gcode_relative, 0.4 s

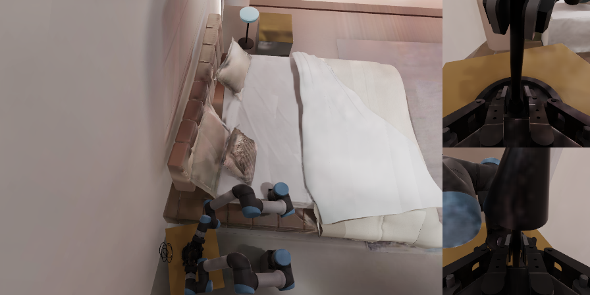R 642 280 517, 28 86 -42, 96 -22 17, 14. L 654 272 414, 9 -90 -42, -99 -6 -8, 21. Camera 441 521 2716, 2 -46 -89, -100 -8 1

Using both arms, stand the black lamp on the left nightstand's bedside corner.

T2 G91 G1 X-0.6 Y0.2 Z1.1 A0.0 B-0.3 C0.0 S13.6
